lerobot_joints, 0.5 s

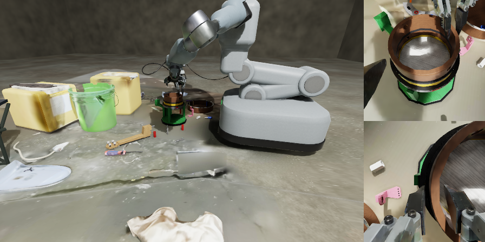R joints 1 47 -64 97 -2 -15 -66, 353 -101 207, -16 20 -97, 80 60 -1, 23. L joints 8 -27 61 -113 -48 16 18, 368 20 306, 19 -74 -64, -97 -25 0, 100. Camera 43 1275 603, 20 -89 -40, -98 -22 0
{"right_j1.pos": 1.4, "right_j2.pos": 47.2, "right_j3.pos": -64.3, "right_j4.pos": 97.4, "right_j5.pos": -1.8, "right_j6.pos": -14.9, "right_j7.pos": -65.9, "right_grip.pos": 22, "left_j1.pos": 7.5, "left_j2.pos": -26.6, "left_j3.pos": 61.1, "left_j4.pos": -113.4, "left_j5.pos": -48.2, "left_j6.pos": 15.6, "left_j7.pos": 17.5, "left_grip.pos": 99}

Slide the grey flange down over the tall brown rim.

{"right_j1.pos": 5.6, "right_j2.pos": 43.3, "right_j3.pos": -62.1, "right_j4.pos": 98.9, "right_j5.pos": 0.6, "right_j6.pos": -12.4, "right_j7.pos": -71.0, "right_grip.pos": 25, "left_j1.pos": 7.5, "left_j2.pos": -26.6, "left_j3.pos": 61.1, "left_j4.pos": -113.4, "left_j5.pos": -48.2, "left_j6.pos": 15.6, "left_j7.pos": 17.5, "left_grip.pos": 100}
